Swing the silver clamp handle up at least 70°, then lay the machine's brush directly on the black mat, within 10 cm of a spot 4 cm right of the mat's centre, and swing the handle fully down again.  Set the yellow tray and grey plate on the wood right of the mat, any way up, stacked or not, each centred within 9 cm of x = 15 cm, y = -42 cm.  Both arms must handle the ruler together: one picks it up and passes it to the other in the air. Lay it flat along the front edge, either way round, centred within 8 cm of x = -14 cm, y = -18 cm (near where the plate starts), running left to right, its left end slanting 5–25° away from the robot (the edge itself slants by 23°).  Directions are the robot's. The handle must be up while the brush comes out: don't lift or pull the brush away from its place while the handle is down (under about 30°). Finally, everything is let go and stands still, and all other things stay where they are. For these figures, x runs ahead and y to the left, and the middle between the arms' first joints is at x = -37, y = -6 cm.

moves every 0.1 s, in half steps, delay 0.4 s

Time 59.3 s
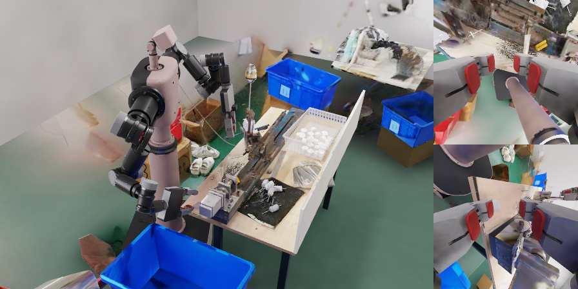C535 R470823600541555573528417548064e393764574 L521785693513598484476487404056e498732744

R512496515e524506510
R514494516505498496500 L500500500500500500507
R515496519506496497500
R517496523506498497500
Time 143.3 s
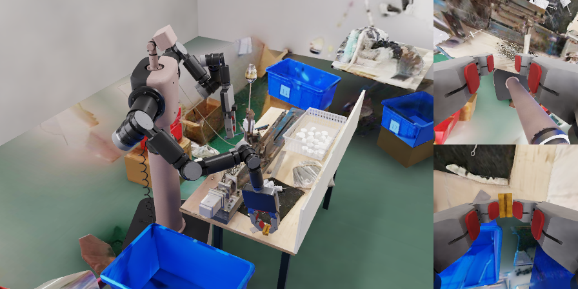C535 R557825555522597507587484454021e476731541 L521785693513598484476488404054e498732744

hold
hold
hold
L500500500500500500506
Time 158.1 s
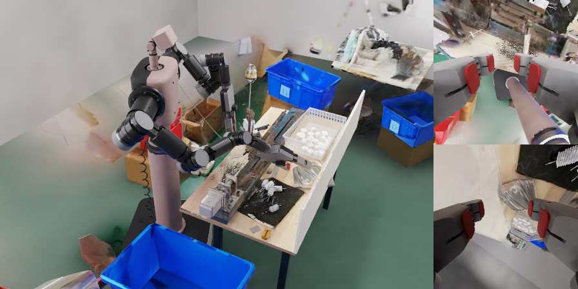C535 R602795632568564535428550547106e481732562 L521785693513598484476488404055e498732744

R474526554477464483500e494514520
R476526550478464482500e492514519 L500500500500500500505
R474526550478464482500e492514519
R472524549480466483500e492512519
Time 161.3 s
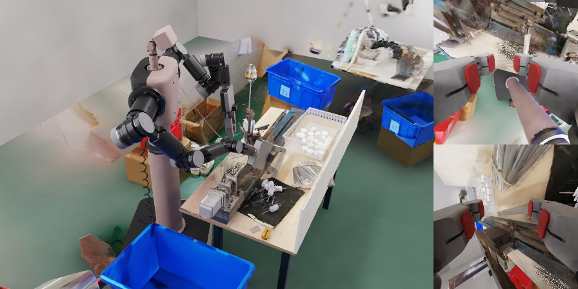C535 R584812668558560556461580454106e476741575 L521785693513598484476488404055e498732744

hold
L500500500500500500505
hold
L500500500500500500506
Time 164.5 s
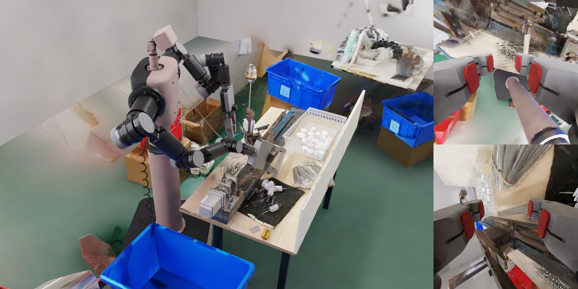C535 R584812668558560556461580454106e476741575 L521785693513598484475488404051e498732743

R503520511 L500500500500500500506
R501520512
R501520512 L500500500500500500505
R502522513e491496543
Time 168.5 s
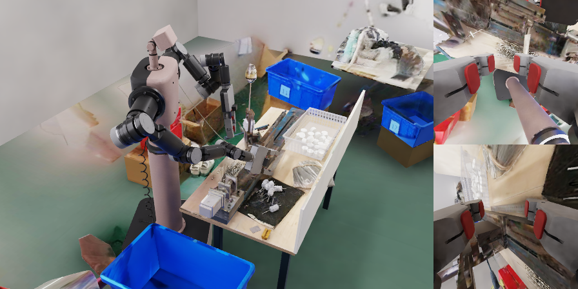C535 R578823675554559560466580452101e473742583 L521785693513598484476488404056e498732743

hold
L500500500500500500505
hold
L500500500500500500507
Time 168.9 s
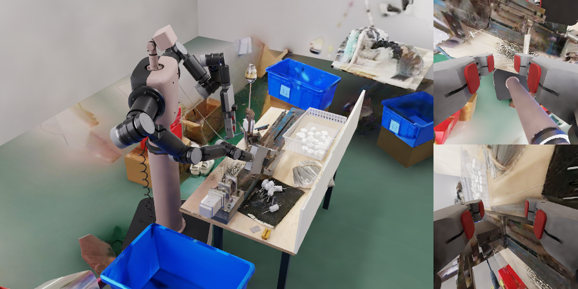C535 R578823675554559560465580452101e473742583 L521785693513598484476488404051e498732743

hold
hold
hold
hold
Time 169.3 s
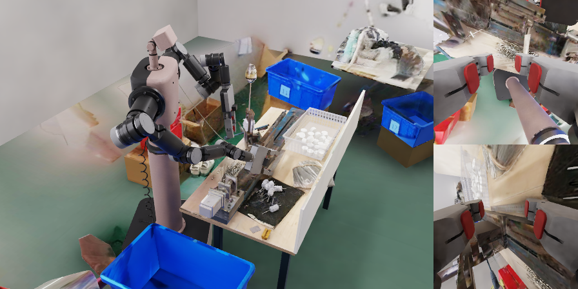C535 R578823675554559560465580452101e473742583 L521785693513598484476488404051e498732743

L500500500500500500506
hold
hold
hold
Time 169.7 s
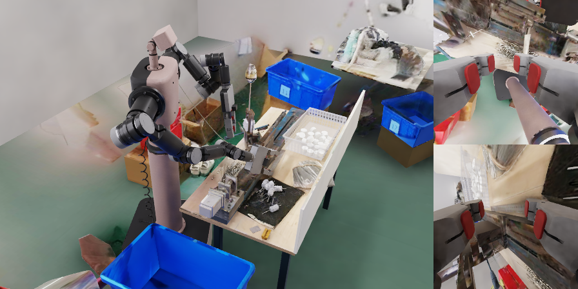C535 R578823675554559560465580452101e473742583 L521785693513598484476488404056e498732743

hold
L500500500500500500506
hold
L500500500500500500505
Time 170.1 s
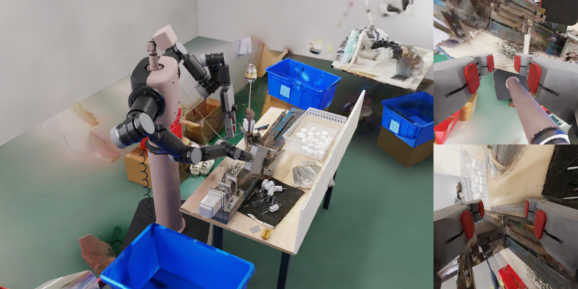C535 R578823675554559560465580452101e473742583 L521785693513598484476488404051e498732743

hold
hold
hold
hold
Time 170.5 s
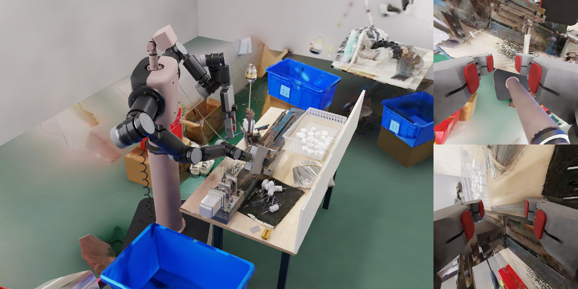C535 R578823675554559560465580452101e473742583 L521785693513598484476488404052e498732743

L500500500500500500505
hold
hold
hold
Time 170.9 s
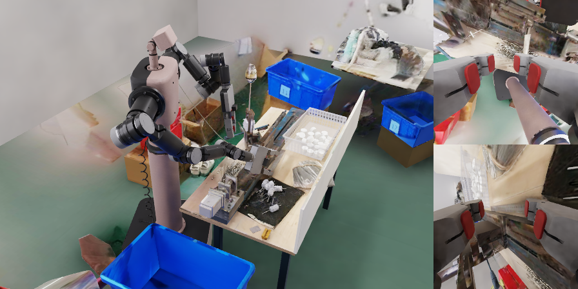C535 R578823675554559560465580452101e473742583 L521785693513598484476488404056e498732743

hold
L500500500500500500507
hold
hold
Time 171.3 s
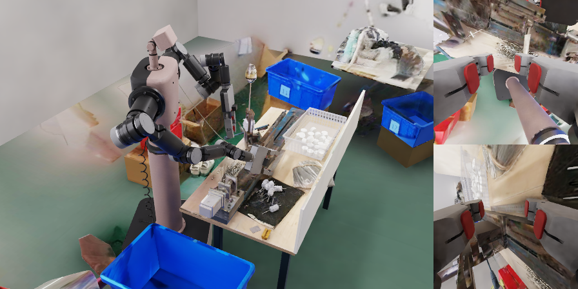C535 R578823675554559560465580452101e473743583 L521785693513598484476488404049e498732743

hold
hold
L500500500500500500505
hold
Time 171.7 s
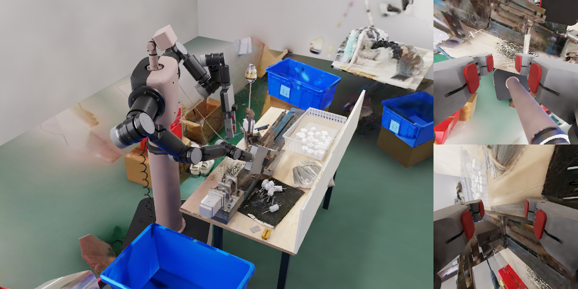C535 R578823675554559560465580452101e473743583 L521785693513598484476488404053e498732743

L499500502500500500506
hold
hold
hold
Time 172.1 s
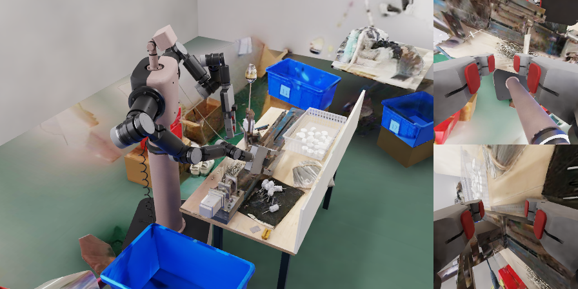C535 R578823675554559560465580452101e473743583 L521785693513598484476488404056e498732743

hold
L500500500500500500506
hold
hold
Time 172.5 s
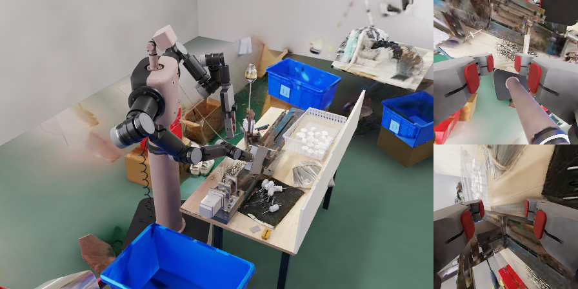C535 R578823675554559560465580452101e473743583 L521785693513598484475487404050e498732743

hold
hold
L500500500500500500506
R498504492
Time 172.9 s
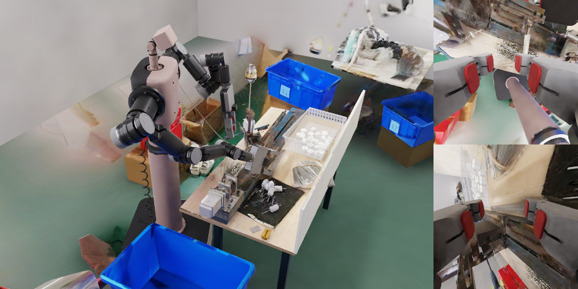C535 R578823675554559560465580452101e473743583 L521785693513598484475487404053e498732744

R495504484 L500500500500500500505
R494504481
R494506481499498502500
R498498487
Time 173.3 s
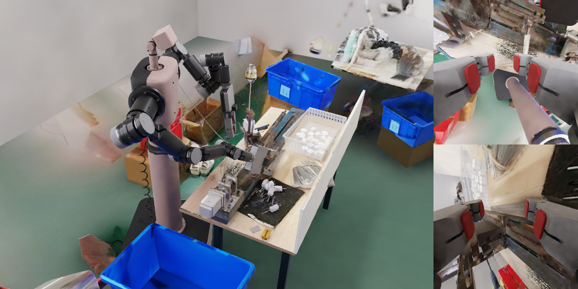C535 R578823674554559560465580452101e473743582 L521785693513598484475487404056e498732744

R501488494e493510496
R501484498e488512501 L500500500500500500507
R500482500
R502488508
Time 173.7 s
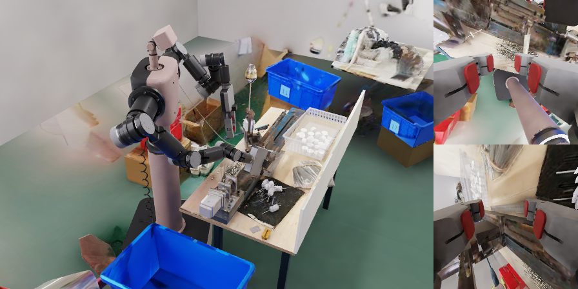C535 R577823671553560560464580452100e472745579 L521785693513598484475487404049e498732744

R504496514
R503500515
R502498513
R502500513
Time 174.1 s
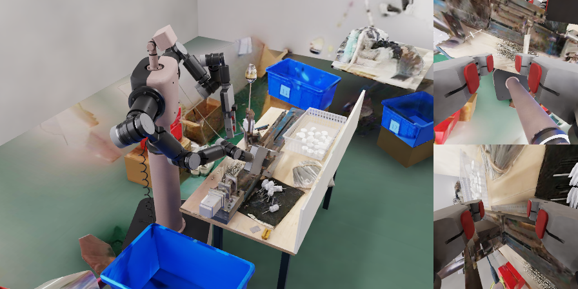C535 R577821671553561559464579451106e472745579 L521785693513598484475487404052e498732744

R503500511 L500500500500500500505
R502500510
R501502503
R498504499
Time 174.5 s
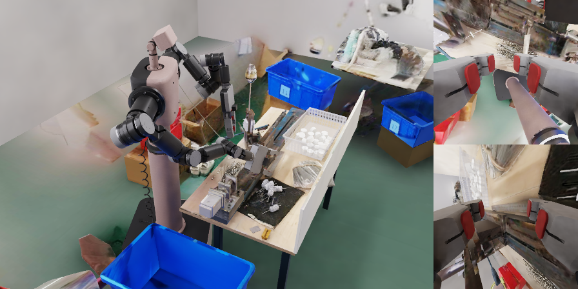C535 R577822673553561559464579451106e473744582 L521785693513598484475487404056e498732744

R499506497
R499506497 L500500500500500500507
R499506497
R499504497
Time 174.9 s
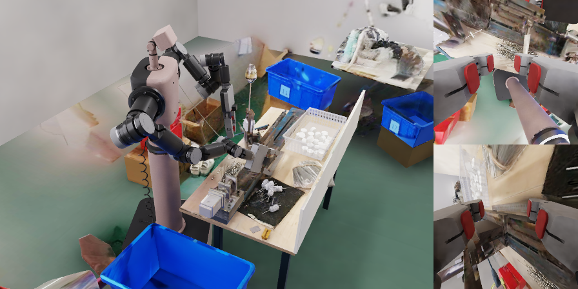C535 R578821674553561559464579451106e473742583 L521785693513598484475487404049e498732744

R498504499
R499504497
R499504497 L500500500500500500505
R499504497
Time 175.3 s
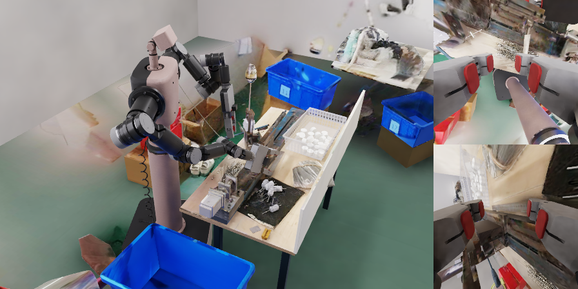C535 R578822674553560560464580451106e473743583 L521785693513598484475487404053e498732744

R496506498 L500500500500500500506
R496506498
R499506497
R499506497
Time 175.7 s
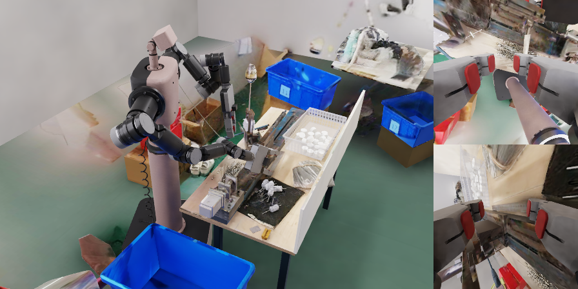C535 R578822674553560560464580452105e473743583 L521785693513598484475488404055e498732744

R497506496
R497506496 L500500500500500500507
R499506497
hold
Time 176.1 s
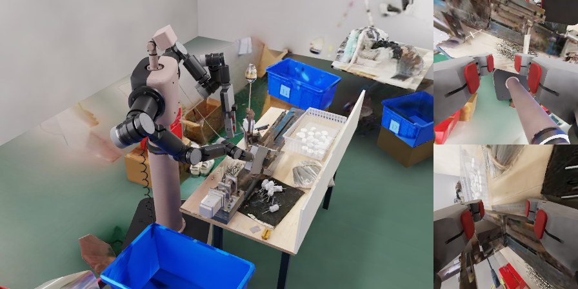C535 R578822674553560560464580452102e473743583 L521785693513598484475488404049e498732744

hold
hold
L500500500500500500506
hold
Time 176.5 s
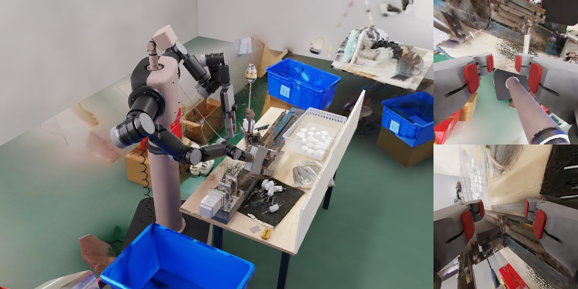C535 R578823674553560560464580452100e473743583 L521785693513598484475488404053e498732744

L500500500500500500505
hold
hold
hold
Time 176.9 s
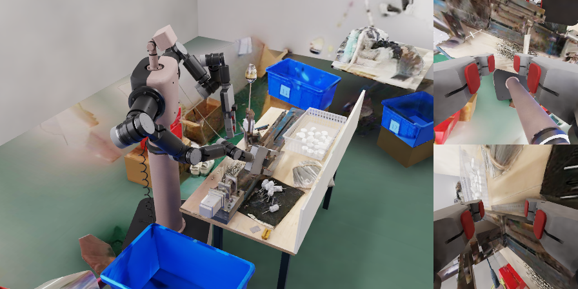C535 R578823674553560560464580452100e473743583 L521785693513598484475488404056e498732744

hold
L500500500500500500505
hold
hold
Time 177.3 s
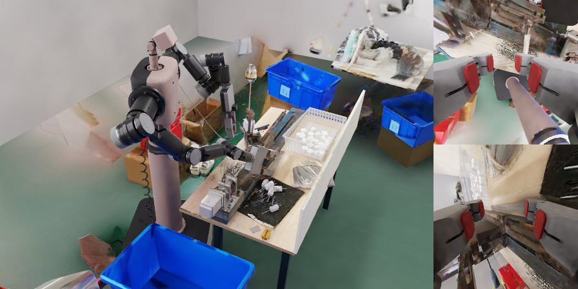C535 R578823674553560560464580452100e473743583 L521785693513598484475488404049e498732744

hold
hold
L500500500500500500507
hold
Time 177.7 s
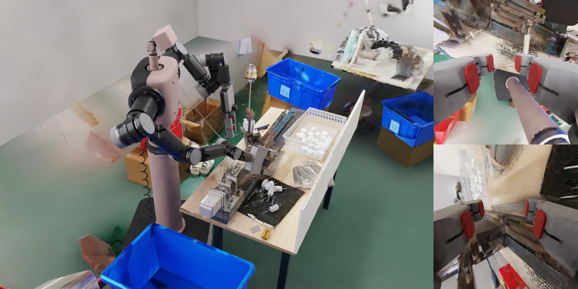C535 R578823674553560560464580452100e473743583 L521785693513598484475488404054e498732744

hold
hold
hold
hold
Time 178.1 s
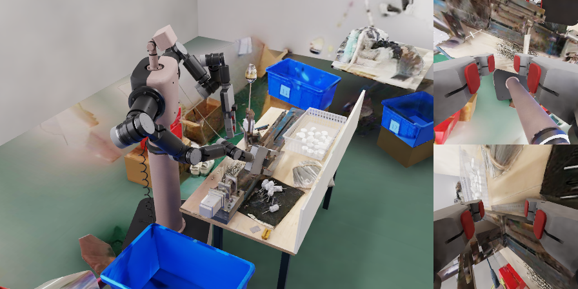C535 R578823674553560560464580452100e473743583 L521785693513598484475488404056e498732744

hold
hold
hold
R499502497
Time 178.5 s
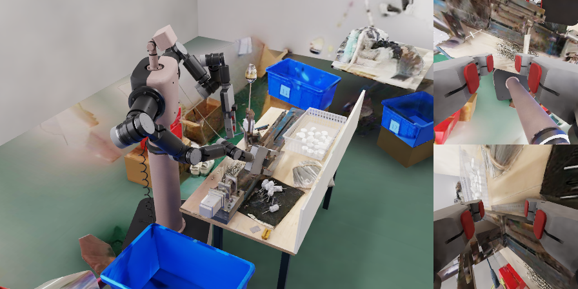C535 R578823674553560560464580452100e473743583 L521785693513598484475488404050e498732744

hold
hold
L500500500500500500505
R498504499
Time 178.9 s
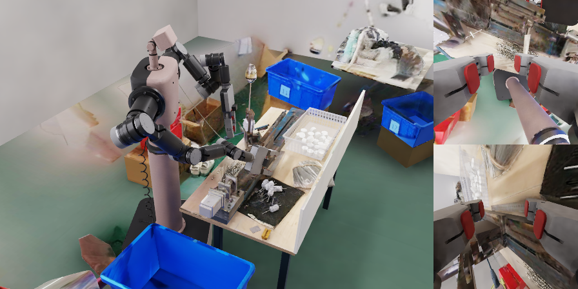C535 R578823674553560560465580452100e473743583 L521785693513598484475488404055e498732744

hold
hold
hold
L500500500500500500507
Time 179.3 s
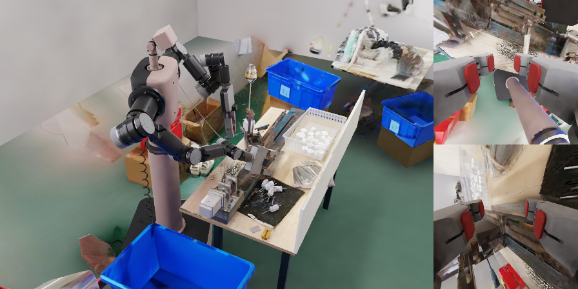C535 R578823674553560560465580452100e473743583 L521785693513598484475488404054e498732744

hold
hold
hold
hold
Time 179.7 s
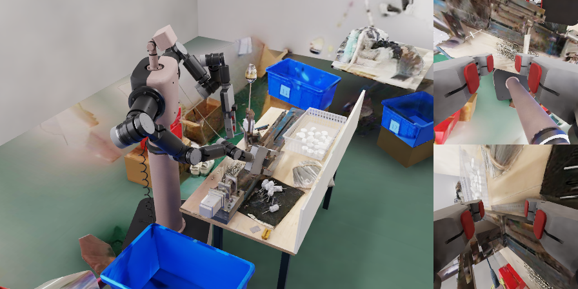C535 R578823674553560560465580452100e473743583 L521785693513598484475488404050e498732744

hold
hold
L500500500500500500505
hold
